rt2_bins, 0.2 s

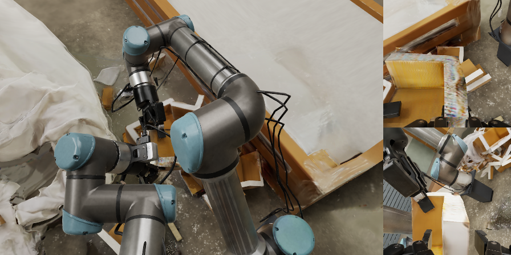R 461 -103 472, -88 34 -33, 44 29 -85, 59. L 375 -53 499, -6 -53 -85, -82 51 -25, 21. Camera 57 83 1257, 40 -32 -86, -62 -78 0

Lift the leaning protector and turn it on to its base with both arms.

0 134 126 130 128 128 128 80 128 128 128 128 128 128 255
